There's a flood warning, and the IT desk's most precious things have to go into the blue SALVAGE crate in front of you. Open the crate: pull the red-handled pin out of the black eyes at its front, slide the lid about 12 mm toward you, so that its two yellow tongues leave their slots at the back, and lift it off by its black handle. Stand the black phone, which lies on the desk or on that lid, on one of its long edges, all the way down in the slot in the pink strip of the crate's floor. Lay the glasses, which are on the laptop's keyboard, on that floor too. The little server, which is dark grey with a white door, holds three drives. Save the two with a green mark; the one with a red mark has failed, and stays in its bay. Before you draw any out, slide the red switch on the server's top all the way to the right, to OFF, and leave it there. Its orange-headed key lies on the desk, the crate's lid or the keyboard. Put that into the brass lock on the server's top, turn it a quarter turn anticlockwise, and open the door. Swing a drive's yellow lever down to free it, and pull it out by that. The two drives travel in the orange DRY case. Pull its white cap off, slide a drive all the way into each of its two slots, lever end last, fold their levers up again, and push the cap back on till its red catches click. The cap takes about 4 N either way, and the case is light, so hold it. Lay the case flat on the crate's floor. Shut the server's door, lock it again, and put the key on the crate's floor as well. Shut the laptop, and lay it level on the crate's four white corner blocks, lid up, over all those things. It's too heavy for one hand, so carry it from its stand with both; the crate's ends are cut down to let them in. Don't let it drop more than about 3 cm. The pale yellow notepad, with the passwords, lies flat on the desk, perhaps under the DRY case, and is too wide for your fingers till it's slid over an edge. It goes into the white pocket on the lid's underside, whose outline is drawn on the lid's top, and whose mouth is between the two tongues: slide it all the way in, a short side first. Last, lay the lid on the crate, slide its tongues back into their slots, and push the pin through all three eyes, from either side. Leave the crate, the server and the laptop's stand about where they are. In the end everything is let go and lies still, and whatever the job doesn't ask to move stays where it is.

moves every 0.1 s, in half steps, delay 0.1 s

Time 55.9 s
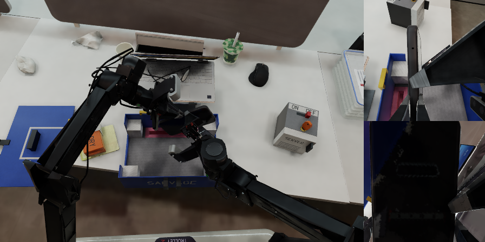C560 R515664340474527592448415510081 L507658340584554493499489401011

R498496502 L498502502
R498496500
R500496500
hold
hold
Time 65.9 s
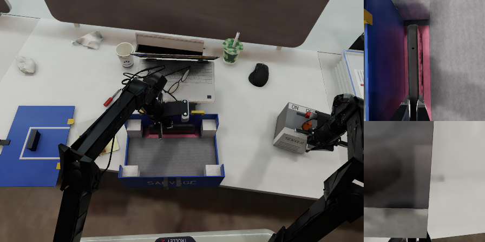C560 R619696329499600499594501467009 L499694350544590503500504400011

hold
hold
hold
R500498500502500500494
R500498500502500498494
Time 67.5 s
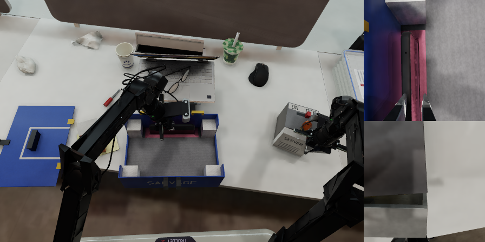C560 R617696327499600500590501455007 L501694349546589502500502400019

R465498476498548500494 L490504508
R463498480500548500494 L492504506
R463500482500548500494 L492476502
R461500484498548502494 L492448498
R460498488498548502494 L494434498500492496500
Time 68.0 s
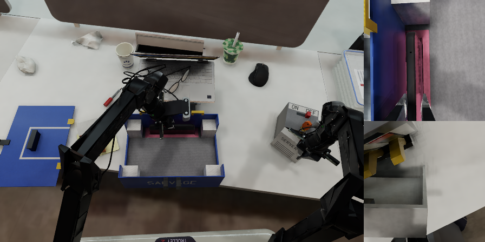C560 R609696322499600500569501427007 L500690351545589505501505400019

R458498490498548500494 L492442500496484492500
R458500494500548500494 L492450510497474486500
R458500496500548500494 L495448520501468478500
R460500500498548500494 L499452528503466474506
R460500504498548500494 L500458536503466474506
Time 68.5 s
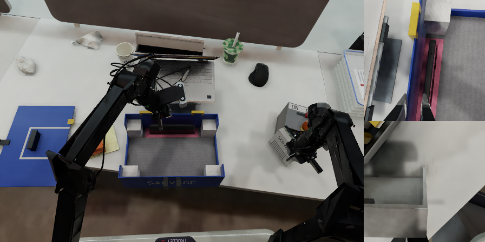C560 R599696320499600500539500408007 L498678355550585516518508402020

R460500506500548500494 L502462540503466474506
R460500508500548500494 L502464542505466474500
R461500512500548500494 L502468544505466474500
R463500516500548500494 L502470546505466476500
R463500518498548500494 L502474546505464478505
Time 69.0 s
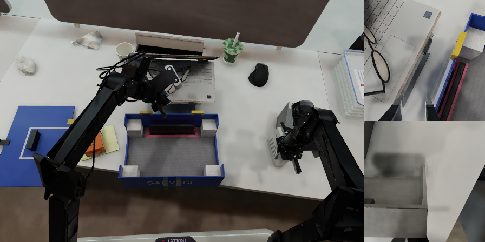C560 R590696322499600500504500400007 L497672366557574535545507411026

R465498522498548500494 L500476542507464478505
R467500525500548500494 L502476536507462478500
R469500527500548500494 L503474532507462478500
R471500531500548500494 L507476528507462480500
R472500533500550500494 L507478528507462480500
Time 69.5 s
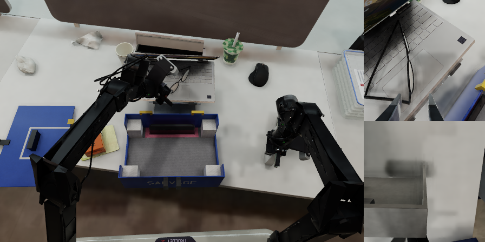C560 R581696327500600500470500405007 L496669375554564555569504428031

R474500535500550500494 L505484518505476486500
R476500535500550500494 L502486508502490492500
R480498535498550500494 L500490500
R482498537498550500494 L500490498
R491500524498534500494 L500490498
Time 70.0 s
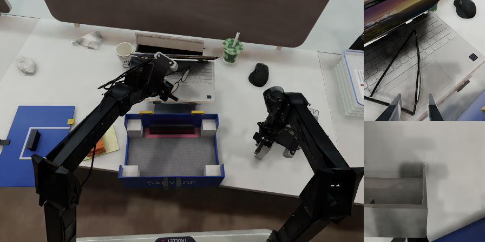C560 R575696335499600501439500421007 L497668378549560563578501438031

R495500520498530498494 L502492498
R495500520498532498494 L502494498
R497500520498532498494
R501502512498522498494
R502500510498518498494
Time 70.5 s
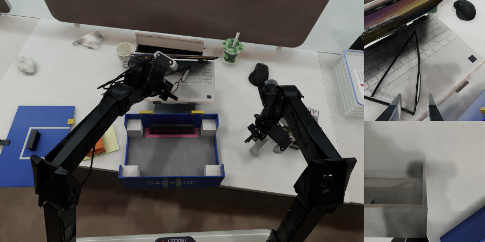C560 R572696340499600501424500435007 L497667378550559563578500438031

R501500512498520498494
R501502514498522498494
R501502514498522498494
R501502514496522498494
R502502510496518498494
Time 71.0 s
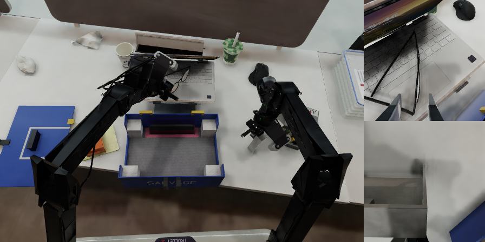C560 R572695344499600501416500445007 L497667378550559563578500438031

R504502502498510498494
R504502498498504498494
R504502498
R504502498
R504502496
R504502498
R504502498
R504502496
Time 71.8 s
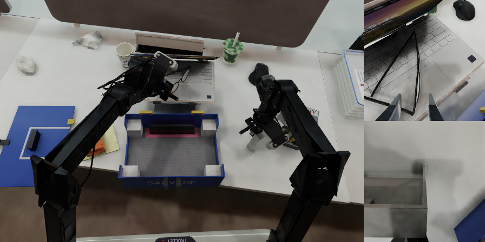C560 R571696345499600501414500449007 L497667378550559563578500438031

R504500496
R504500496
R504500496
R504500498
hold
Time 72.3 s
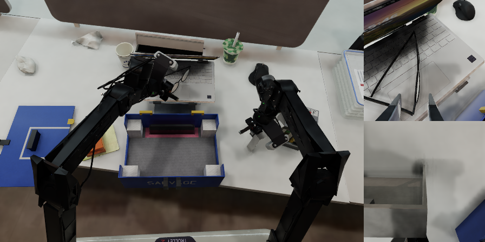C560 R572696344500600500413500451007 L497667378550559563578500438031

hold
hold
hold
R502500502500500498514 L509518514502498498495
R502500502500500498507 L521536529504496496495
R500500502500500500513 L524550535504494498494
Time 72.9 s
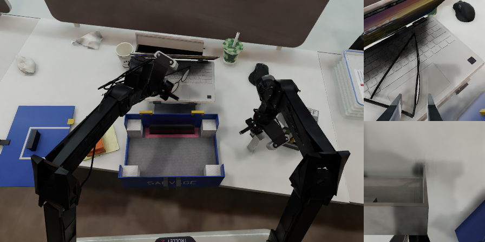C560 R572695344501600500413501450012 L498668379551558564578500438028

R494506500500500504507 L521558531
R494506500500500504505 L513546525
R492504500 L507540520
R492502500 L503524514
R494502500 L500514508
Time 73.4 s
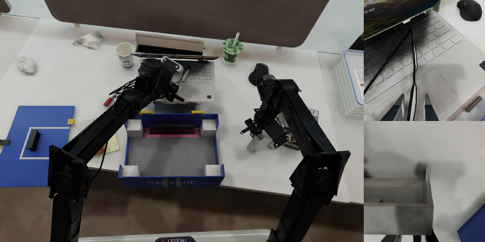C560 R573695344501600500413501451021 L502677384550557566579500439024

R496488500 L498510504500498500488
R498476500 L498508504500498500488
R498472500 L498508504500498500493
R500478496 L498506504
R500482496 L498506504
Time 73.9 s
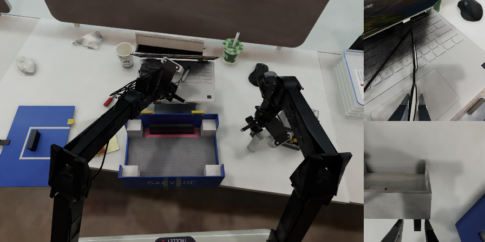C560 R572692345500600501413501451021 L503678384550556566580500440012

R500484496 L498506502
R500484498 L498506502
R498484498 L498504502
R498488498
R500496496 L500502500500500500488
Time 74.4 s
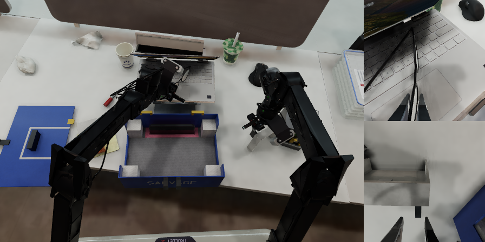C560 R572687345500600501413501451021 L502679384549556566580500440012

L500500500500500500488
hold
hold
R498504498
hold
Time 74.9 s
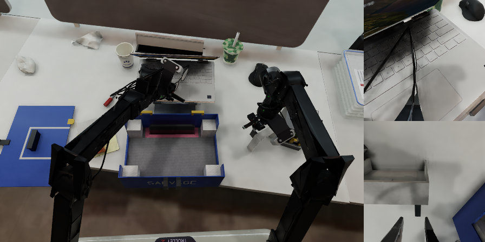C560 R572687345500600501413500451021 L502679385549556566580500440002

hold
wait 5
R496486510502488490500 L495482484498498502498
R491472522507474480500 L489464467496496502498
R489468526507468476500 L493462442490490504498
R491472524507468478500 L501464430488484501498
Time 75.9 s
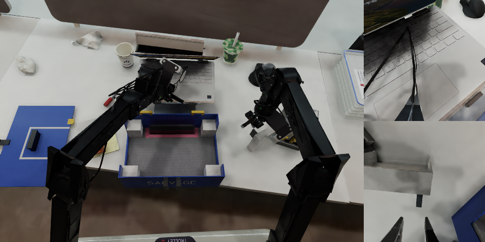C560 R571684347506600503418507443021 L501676381547559566581500442002

R495480518505474482500 L505478432486484503498
R495478518505476482495 L499484432484484503498
R493476520505474480495 L493484428484482503498
R493480518505476480500 L495484434486484503498
R495478518507476480500 L495484432488484501498
